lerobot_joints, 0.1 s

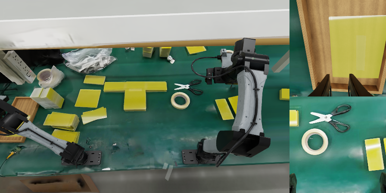R joints -13 78 98 -84 -7 -11, 276 -354 312, 45 2 -89, -1 -100 -3, 98. L joints 66 134 127 -77 0 68, 196 750 111, 4 10 -99, -2 -99 -10, 22. Camera -168 -30 894, 53 1 -85, -1 -100 -2
{"right_j1.pos": -13.5, "right_j2.pos": 77.7, "right_j3.pos": 97.9, "right_j4.pos": -84.4, "right_j5.pos": -7.2, "right_j6.pos": -10.7, "right_grip.pos": 100, "left_j1.pos": 65.8, "left_j2.pos": 133.8, "left_j3.pos": 127.1, "left_j4.pos": -76.8, "left_j5.pos": 0.0, "left_j6.pos": 67.5, "left_grip.pos": 22}

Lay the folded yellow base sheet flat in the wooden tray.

{"done": true}
